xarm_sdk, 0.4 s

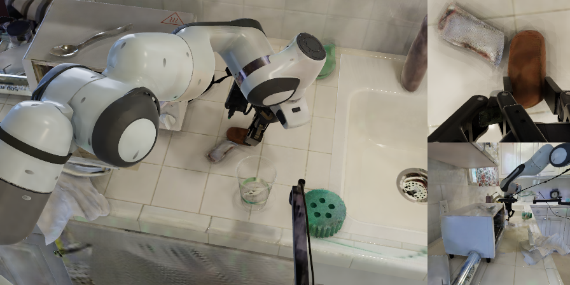R 654 -273 24, 2 32 -95, 100 -1 2, 37. Camera -229 -458 1151, 58 18 -79, 30 -95 0
arm.set_servo_cartesian([654.2, -272.9, 24.2, 178.8, -18.8, 89.9])
arm.set_gripper_position(363)

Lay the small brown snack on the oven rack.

arm.set_servo_cartesian([597.7, -245.0, 98.4, 175.0, -28.3, 59.3])
arm.set_gripper_position(4)
